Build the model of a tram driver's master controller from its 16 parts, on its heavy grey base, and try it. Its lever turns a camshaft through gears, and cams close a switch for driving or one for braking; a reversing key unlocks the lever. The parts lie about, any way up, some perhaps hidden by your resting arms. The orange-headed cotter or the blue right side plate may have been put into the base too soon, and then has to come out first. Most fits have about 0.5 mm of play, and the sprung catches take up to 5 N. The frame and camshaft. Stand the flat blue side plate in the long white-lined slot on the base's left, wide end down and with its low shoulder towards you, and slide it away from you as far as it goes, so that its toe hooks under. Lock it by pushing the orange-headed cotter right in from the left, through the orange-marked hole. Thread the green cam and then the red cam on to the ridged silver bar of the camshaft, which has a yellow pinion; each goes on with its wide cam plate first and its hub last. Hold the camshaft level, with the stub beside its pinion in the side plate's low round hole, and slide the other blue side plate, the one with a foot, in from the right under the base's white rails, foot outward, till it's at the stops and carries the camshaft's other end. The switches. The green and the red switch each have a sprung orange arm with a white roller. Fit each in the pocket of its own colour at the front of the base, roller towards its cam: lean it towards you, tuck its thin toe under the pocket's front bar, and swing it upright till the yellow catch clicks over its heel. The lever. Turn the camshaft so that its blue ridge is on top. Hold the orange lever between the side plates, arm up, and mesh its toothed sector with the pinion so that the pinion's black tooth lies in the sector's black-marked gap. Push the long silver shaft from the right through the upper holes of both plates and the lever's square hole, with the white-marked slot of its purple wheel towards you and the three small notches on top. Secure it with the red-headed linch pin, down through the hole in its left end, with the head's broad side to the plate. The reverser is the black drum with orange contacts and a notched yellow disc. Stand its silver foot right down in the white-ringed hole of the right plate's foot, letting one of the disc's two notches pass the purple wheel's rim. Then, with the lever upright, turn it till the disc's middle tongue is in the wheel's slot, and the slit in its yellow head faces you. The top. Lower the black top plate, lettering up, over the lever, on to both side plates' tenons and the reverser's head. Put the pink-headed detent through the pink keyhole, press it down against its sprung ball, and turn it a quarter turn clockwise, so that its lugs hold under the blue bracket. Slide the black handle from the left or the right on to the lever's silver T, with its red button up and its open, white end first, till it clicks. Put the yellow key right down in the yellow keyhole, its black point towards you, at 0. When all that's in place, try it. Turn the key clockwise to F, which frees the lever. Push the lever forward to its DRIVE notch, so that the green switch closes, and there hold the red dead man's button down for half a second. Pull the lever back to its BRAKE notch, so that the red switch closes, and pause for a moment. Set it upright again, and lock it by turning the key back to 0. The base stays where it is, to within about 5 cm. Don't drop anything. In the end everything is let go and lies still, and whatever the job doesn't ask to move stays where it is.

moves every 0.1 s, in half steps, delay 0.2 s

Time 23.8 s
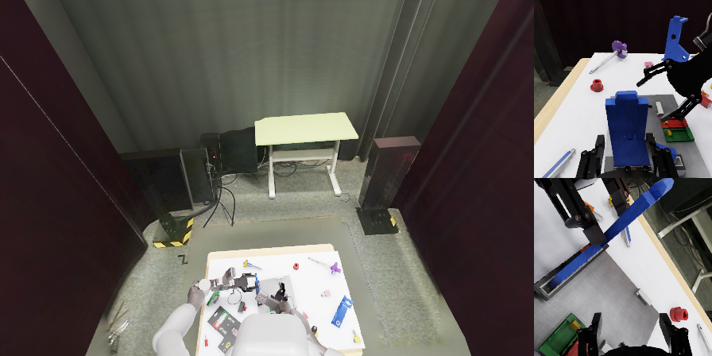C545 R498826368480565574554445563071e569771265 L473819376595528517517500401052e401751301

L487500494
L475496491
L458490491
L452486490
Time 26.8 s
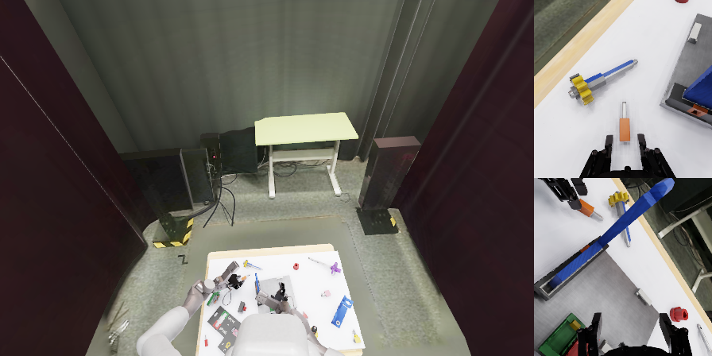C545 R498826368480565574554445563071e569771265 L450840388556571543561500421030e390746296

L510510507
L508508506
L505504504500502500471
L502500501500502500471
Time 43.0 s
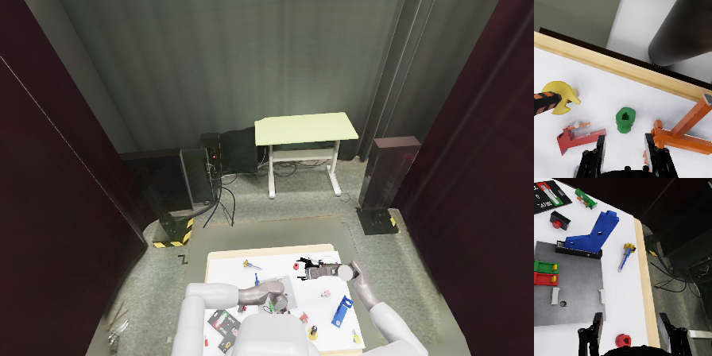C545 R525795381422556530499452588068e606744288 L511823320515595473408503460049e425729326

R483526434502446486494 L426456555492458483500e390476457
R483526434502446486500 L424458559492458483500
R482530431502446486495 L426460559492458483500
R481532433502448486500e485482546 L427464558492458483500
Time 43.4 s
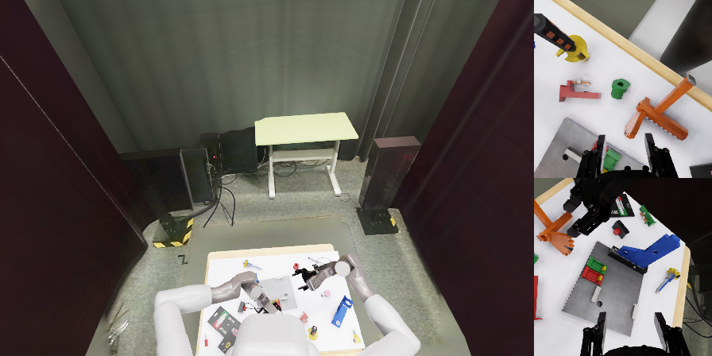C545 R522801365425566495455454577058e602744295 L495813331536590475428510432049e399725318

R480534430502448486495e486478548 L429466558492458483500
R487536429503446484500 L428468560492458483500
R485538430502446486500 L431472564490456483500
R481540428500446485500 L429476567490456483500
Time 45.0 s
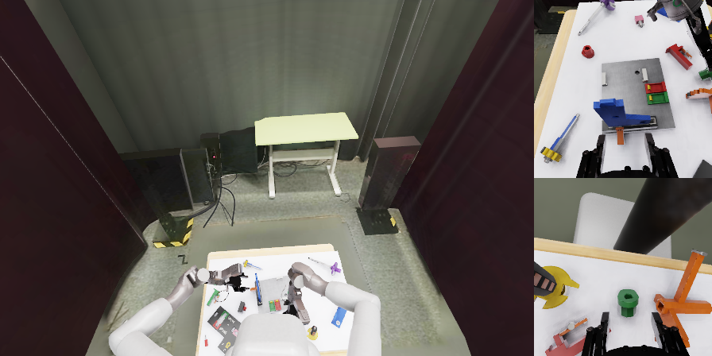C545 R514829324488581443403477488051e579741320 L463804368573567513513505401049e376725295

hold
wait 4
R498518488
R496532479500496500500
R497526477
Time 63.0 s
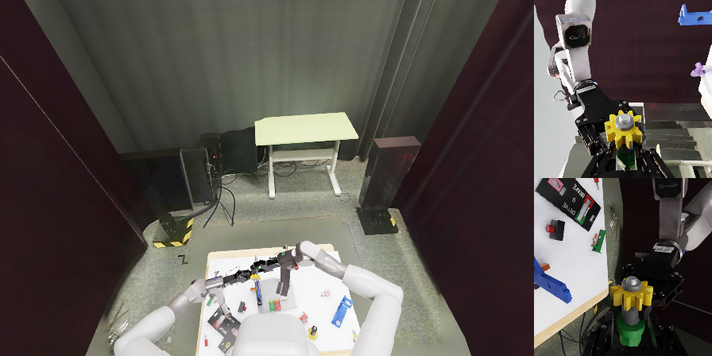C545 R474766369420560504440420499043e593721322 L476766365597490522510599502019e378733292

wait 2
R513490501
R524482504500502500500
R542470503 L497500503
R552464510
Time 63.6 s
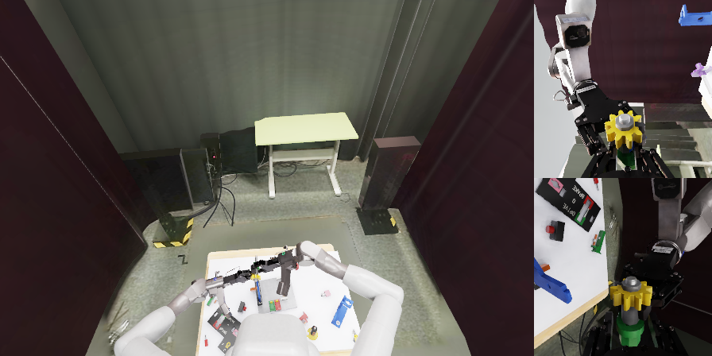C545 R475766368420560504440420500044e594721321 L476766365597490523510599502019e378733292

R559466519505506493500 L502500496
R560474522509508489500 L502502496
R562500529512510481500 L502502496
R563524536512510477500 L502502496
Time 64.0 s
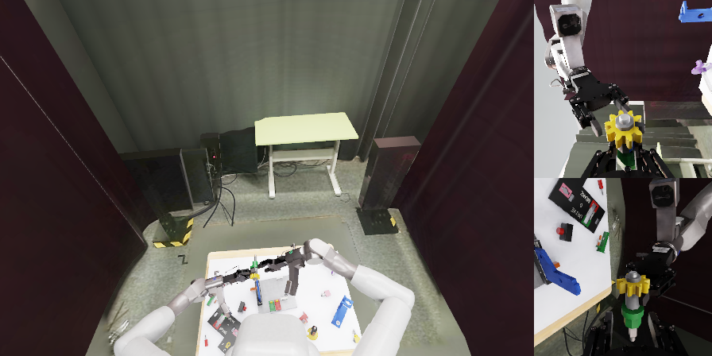C545 R484761367422562504438422499044e600717318 L475765366597490523510599502019e378733292

R557532534512510477500
R552538536511510479500
R551544538512510477500
R553552538512512477500
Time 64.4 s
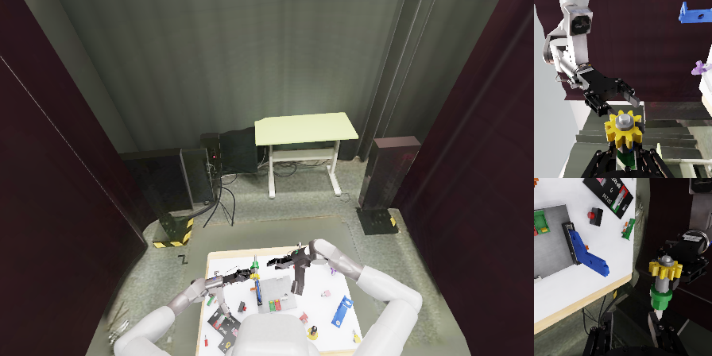C545 R494766372432572513427432497044e603715315 L475765366597490523510599502019e378733292

R536532529508508486500e502510494
R533536525506508485500
R539546535511510481500
R546558535510510478500
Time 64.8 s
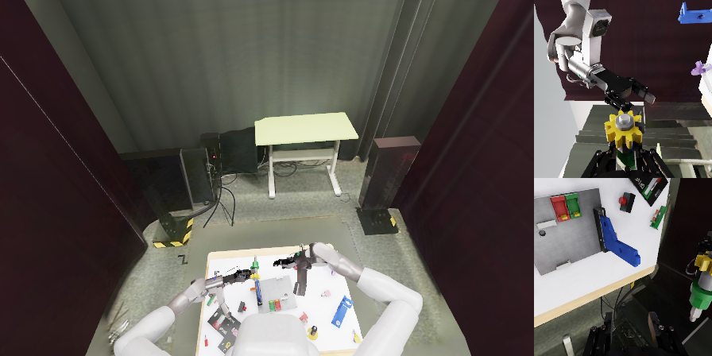C545 R502775376443580520418443496044e603716315 L475766366597490523510599502019e378733292

R533540525506508485500
R530540526506508485500
R536550533510508482500
R542562534509508480500
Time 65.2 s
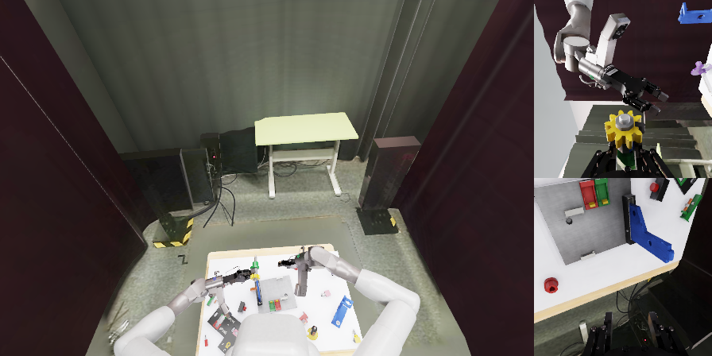C545 R508784381454585527412453496044e602718315 L475766366597490523510599502019e378733292

R531542524506508485500
R530542526506508485500
R534550532510508482500
R539564535509510480500
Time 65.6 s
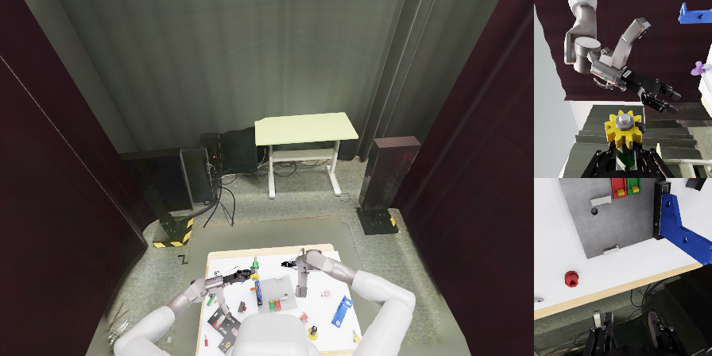C545 R513794385465588533407464497044e600720317 L475766366597490523510599502019e378733292

R528544525506508485500
R528544525506508485500
R534552532510508482500
R538566532509508480500e473534506
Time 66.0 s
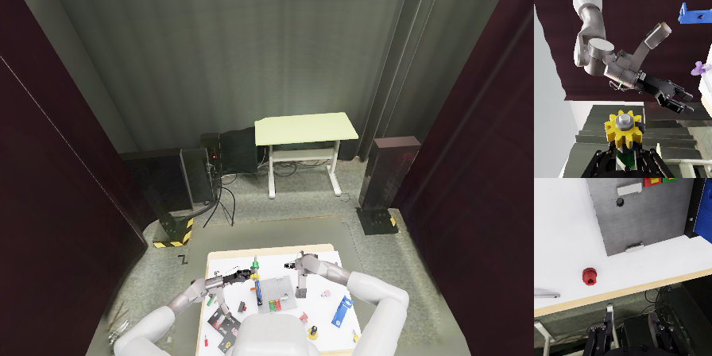C545 R518804389477589539403475499044e596723318 L475766366597490523510599502019e378733292

R529546524506506485500e480528502
R523544523506508487500
R525544528508508486500
R523546523507506488500
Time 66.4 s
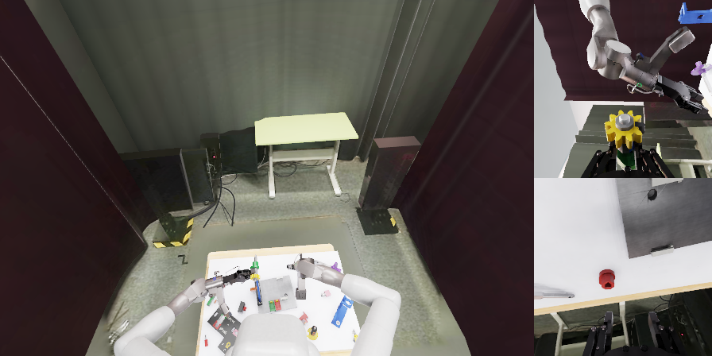C545 R523815393488589544401486501044e592728320 L475766366597490523510599502019e378733292

R522538520507506490500
R520528520504506491500
R516514513502504494500
R513510515504504495500
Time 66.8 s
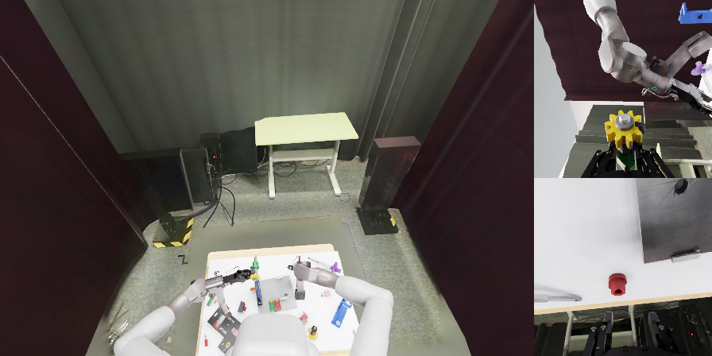C545 R526823396496588547400494503044e587731321 L475766366597490523510599502019e378733292

R513512515504504495500
R512514512504504495500
R513512515504504495500
R513512515502504494500
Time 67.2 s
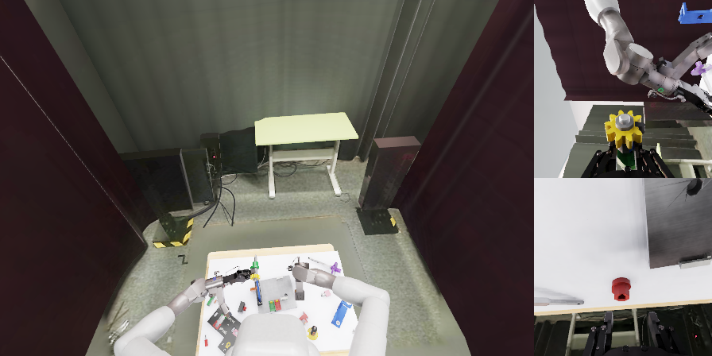C545 R526826397499587548400496504044e585733322 L475766366597490523510599502019e378733292

R513512515504504495500
R513508515504504495500
R511504509
R510498511
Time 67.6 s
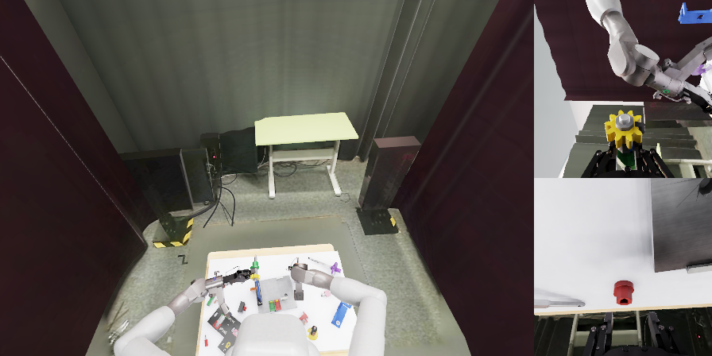C545 R527829398502587550400499505044e583734322 L475766366597490523510599502019e378733292

R511498509
R511496509
R511496509
R510496511
R509496508
R506496507
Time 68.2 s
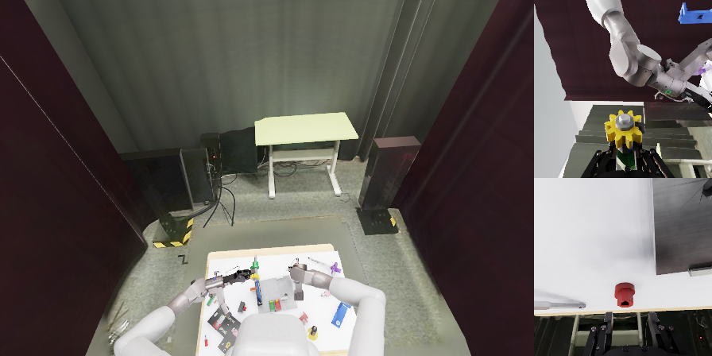C545 R527830399503587550400500505044e582735322 L475766366597490523510599502019e378733292

R505498504
R503498503
hold
hold
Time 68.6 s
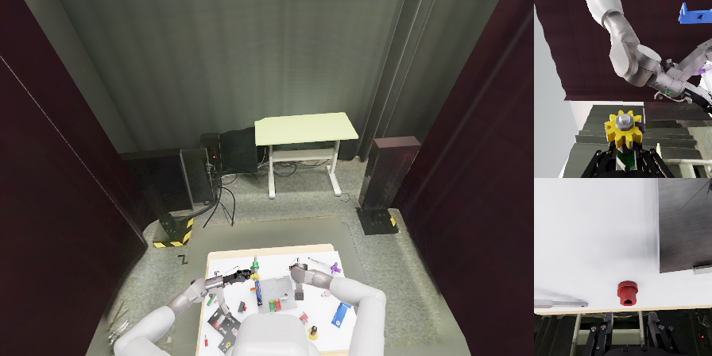C545 R528830399503586550400500506044e582735323 L475766366597490523510599502019e378733292

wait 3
R500518511500498500500
R503534519497498501500
R502532510
R499530506
R497528507
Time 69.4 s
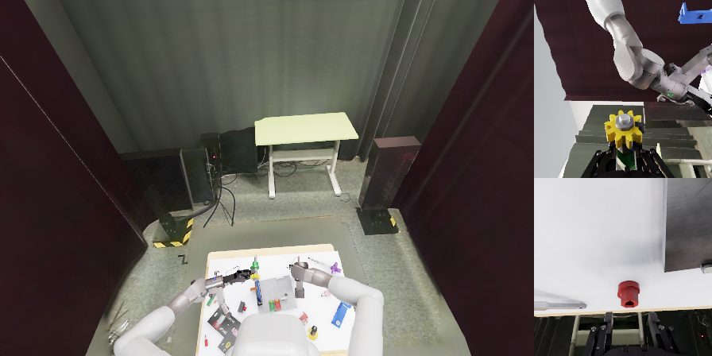C545 R529832403502586550400499506044e580735323 L475766366597490523510599502019e378733292

R498528504
R499524502
R497522501
R497520501
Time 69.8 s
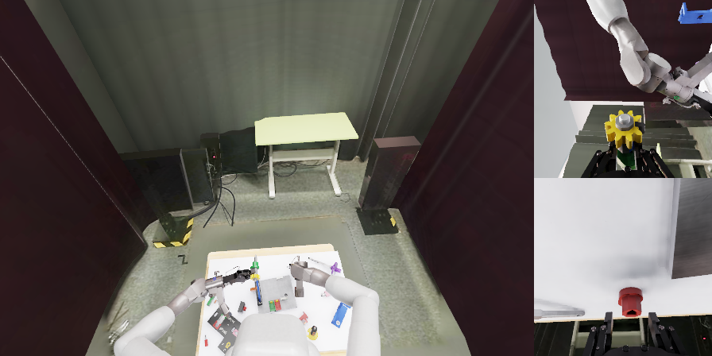C545 R529837405502587550400499506044e577737324 L475766366597490523510599502019e378733292

R497518501
R498518499
R498516499
R497512497498498499460
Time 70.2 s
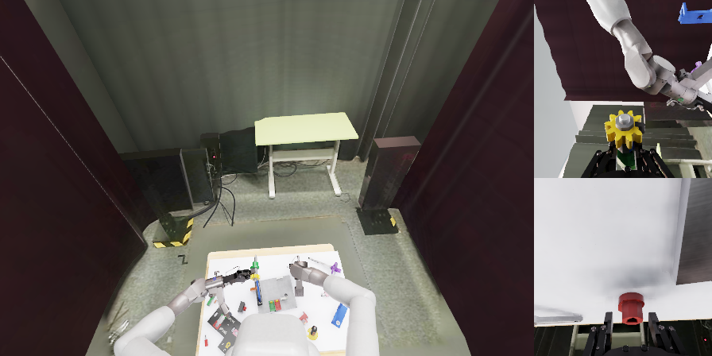C545 R529839407502587550400499506044e574738324 L475766366597490523510599502019e378733292

R496508494498498499460
R496506494498498499469
R496506494498498499476
R496506494498498499476
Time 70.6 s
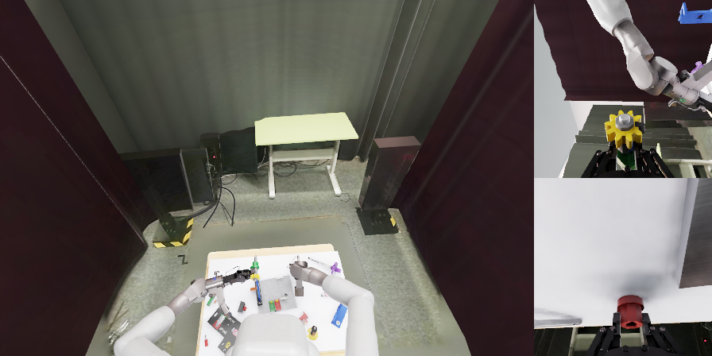C545 R529841407502587550400500506025e573739324 L475766366597490523510599502019e378733291

R497506492498498499476
R497506492
R497506492
R497506492
R497506492
R499504493
R499506493
R497506492
R498504495
R498504495
R498504495
R498504495
R498504495
R498504495
R500496496 L491510500499494508490
R499486497 L480522500497488516490
R501478503 L463536499493480527490
R504472511 L455546498490474533490
R503468512 L446554494485466539490
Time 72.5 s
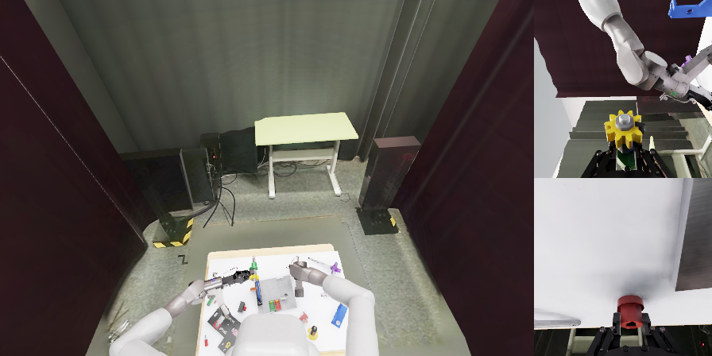C545 R529840406502588548400500504025e574738324 L473769366596499529501600501019e375731288

R502466510504502502490 L440562492479462543490
R500466509 L438562488474460545490
R500466509501504503490 L437562490472456544490
R497466507499506508490 L438560488469454541490
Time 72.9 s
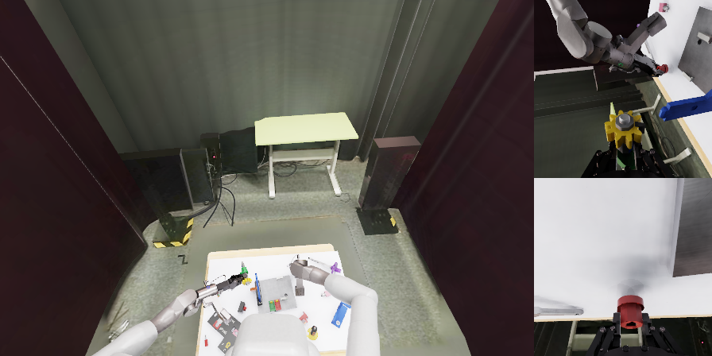C545 R529836406502587549400500504025e576736325 L461782366581531550473595485019e368722277

R495464507498508510490 L440560487465454539490
R497466503497510512490 L444558489461454535490
R493464501495512515490 L445552491460452531490
R494466499495514517490 L448546495458450526490
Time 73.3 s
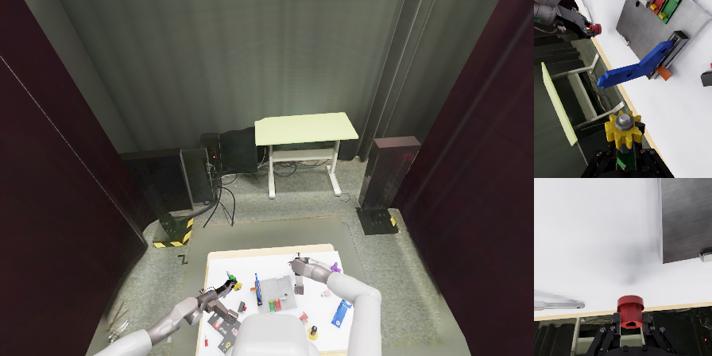C545 R528831405500589546400496508025e579734324 L447796364546566560457575450019e366717272

R492464499494516519490 L450546496457448523490
R487466494491518520490 L452542501455448518490
R485466494490518522490 L452542501453446512490
R484468491490518522490 L450538504455442509490e538536562
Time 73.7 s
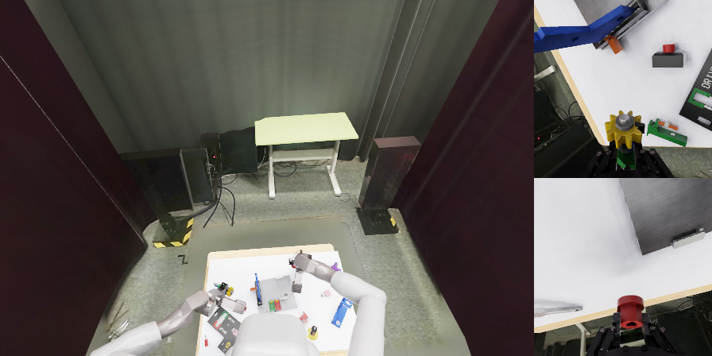C545 R526825403493591541403484519025e583733323 L435808361511589544471545416019e369722281

R487468490490518522490 L451538503453440503490e541530561
R484470491490518524490 L452538494453438497490
R484470491489518521490 L449534491457436494490
R485468489489518521490 L452532481461434490490
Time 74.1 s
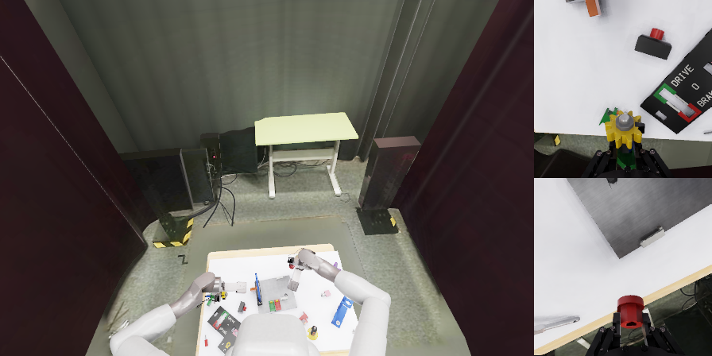C545 R522820400483592535410471532025e586733322 L425818358495599510508510401019e376728292

R482468490489518521490 L455532474465432485490
R486468492489518521490 L462528468467432481490e500498500
R484466491489516521490 L466524468468434478490e494496498
R486466492489516521490 L470512483475438478490
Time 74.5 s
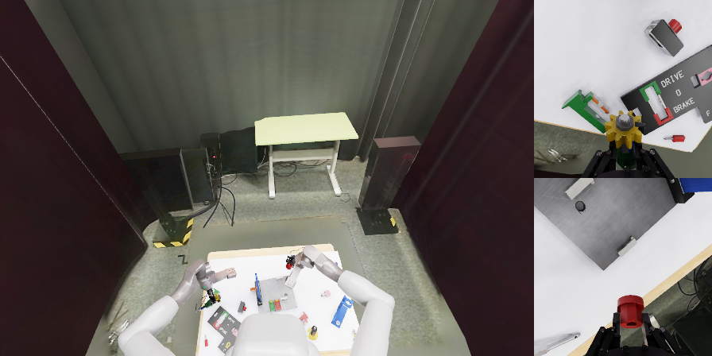C545 R518815396472592528419462545025e588733320 L418824353508598481551480416019e380732296

R486466492489516521490 L485504489477438473490
R485466494488516523490 L512490498480440465490
R485464494488516523490 L523480508483440464490e494504484
R487464494489516521490 L543466517488440462490e487506470
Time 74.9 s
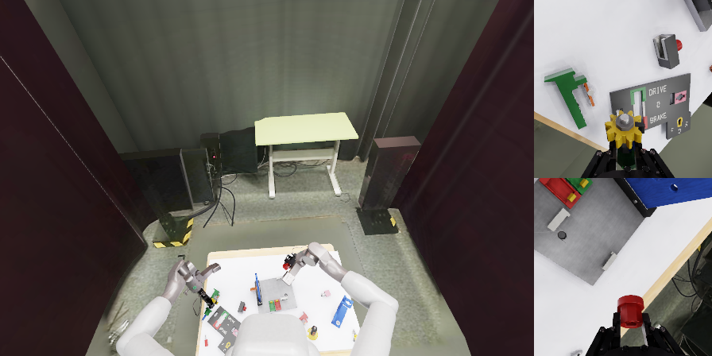C545 R514809393461589523431455557025e591733318 L416826349537589473574454450019e379733294

R487464494489514521490 L545460517490442463490
R487462494489514521490 L561450520497440462490
R489462495489514521490 L565446522503438464490
R489460495489514521490 L563440521504434471490
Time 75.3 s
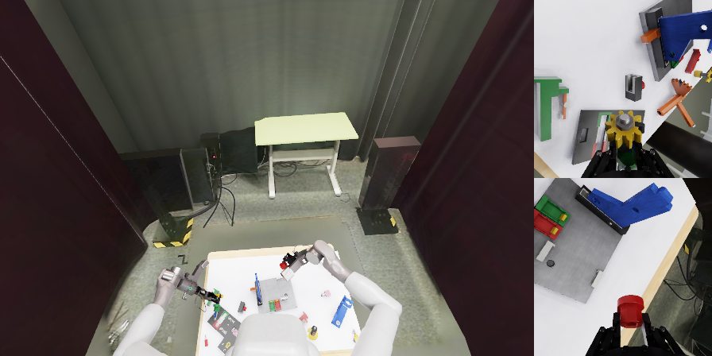C545 R510802391449584519445451568025e593734315 L426818353569572490571431487019e378736287

R489460495487514520490 L561438524505430474490
R489460495489512521490 L566426533507422475490e475486393
R489460495489512521490 L568420534505418474490e472470405
R491460496489512521490 L565422531501422478490e487484420
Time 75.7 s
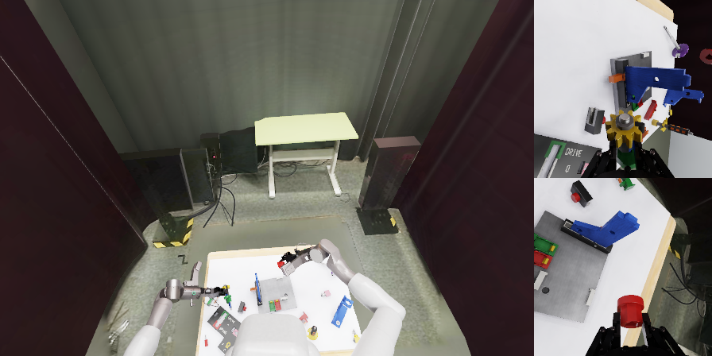C545 R506795389438577516459450577025e595734313 L438808360578558524557419509019e377743270

R490458498488512523490e505514483 L569426526501430478490
R490458498489512521490e505516483 L568422534504440480490
R486460496489510521490 L568418540506442481490
R485460495490508522490 L565414546508444482490
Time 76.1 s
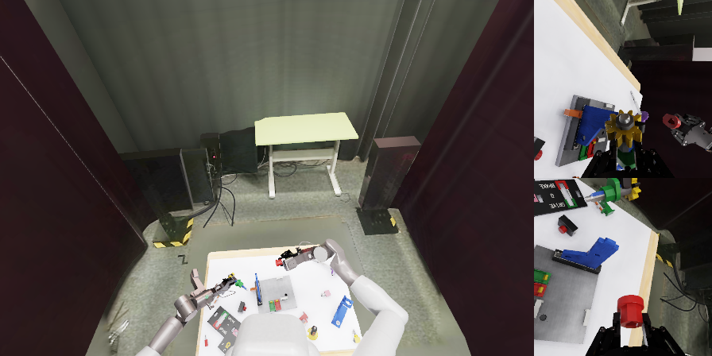C545 R503787387428567515473452584025e597736311 L449793370560546565534411532019e377744256

R486464498490510522490 L565418541505450483490e600594520
R486466496490510522490 L557426540505458485490e600582535
R486468496491508520490 L552430540505464485490
R487476499494506515490 L539452530504474491490
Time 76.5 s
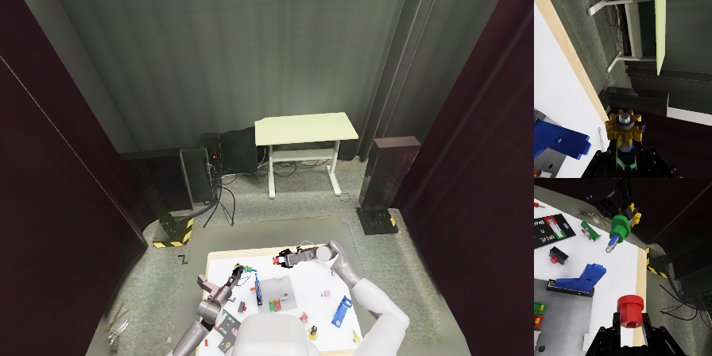C545 R499779386418556515486456589025e597738308 L459779378533540586511408538019e392759256

R487484501496504509490 L534462521503482493490
R484488502496504509490 L526494509502492496490
R482486501496504509490 L526512500
R490492502498502506490 L512516497
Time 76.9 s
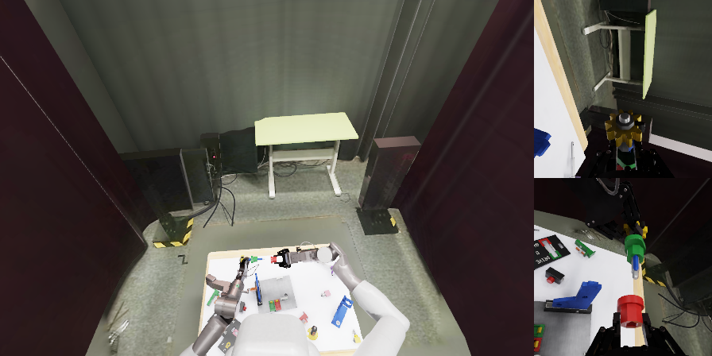C545 R496776385414548515493459591025e597740307 L465771384520536591499407537019e405767263

R497494503 L505508498
R500496504
R503496503
R503496503
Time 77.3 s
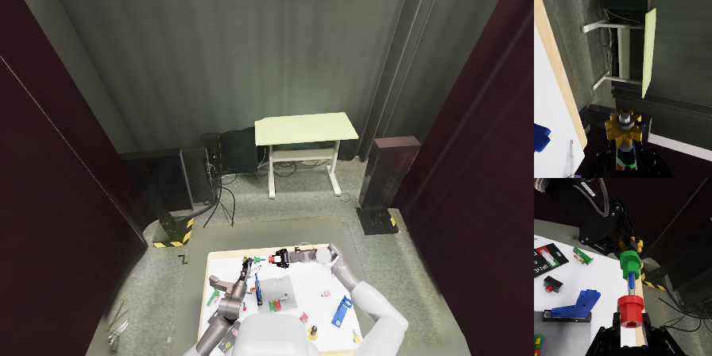C545 R494775384412546515495460592025e597740307 L468773383520536591498407537019e406768264

R501498503
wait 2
R493500501
R487500499501502498490
R479500498
R476500496
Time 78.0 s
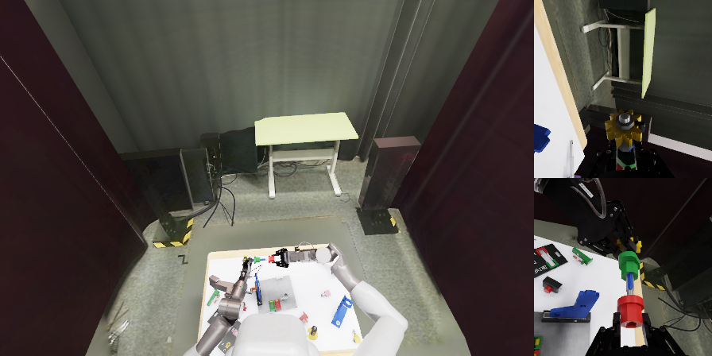C545 R494775385413546516496460592025e596741307 L468773383520536591499407537019e406768264

R479500498
R483498499
R483498499
R487498499
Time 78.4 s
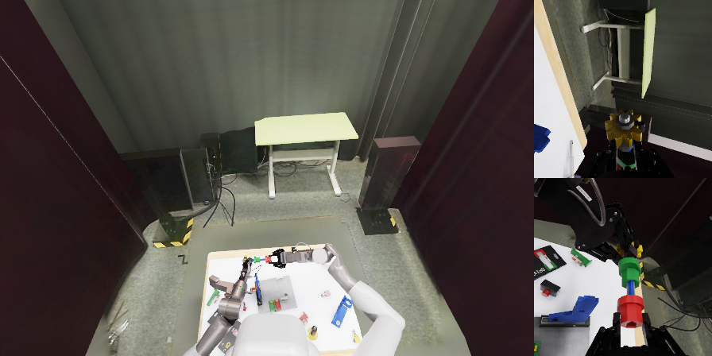C545 R490775385413546517496460592025e595741308 L468773383520536591499407537019e406768264

R487498499
R486498498
R487498499
R494498499
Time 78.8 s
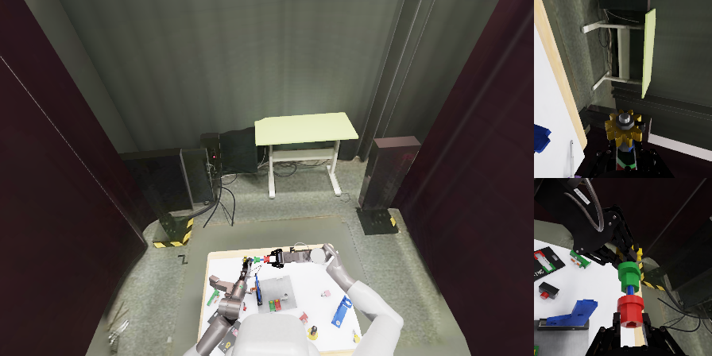C545 R489775385413546517496460592025e594742308 L468773383520536591499407537019e406768264

hold
hold
R492498499
R486500498
R487500499
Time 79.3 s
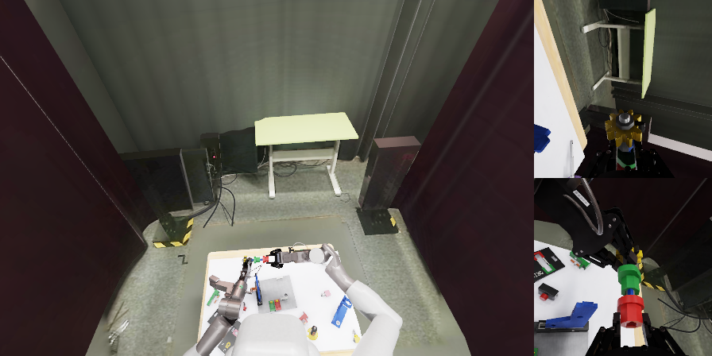C545 R487775385413546517496460591025e593742309 L468773383520536591499407537019e406768264

R487500499
R487500499
R490500498
R490500498
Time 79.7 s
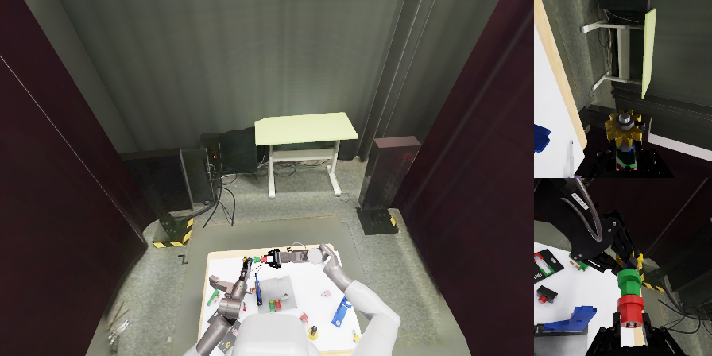C545 R485775385413546517496460591025e592742309 L468773383520536591498407537019e406768264

R486500498
R487500499
R494500499
R496500498
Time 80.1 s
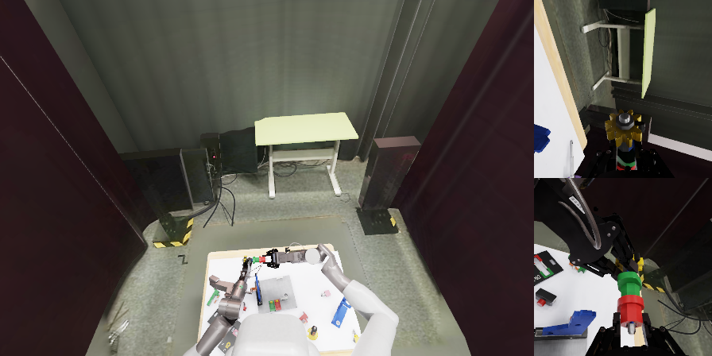C545 R483774385413546517496460591025e591743310 L468773384520536591498407537019e406768264

R497500497
R497500497
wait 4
R498500499500500500514
R498500499500500500511
R499500497499500502510
hold
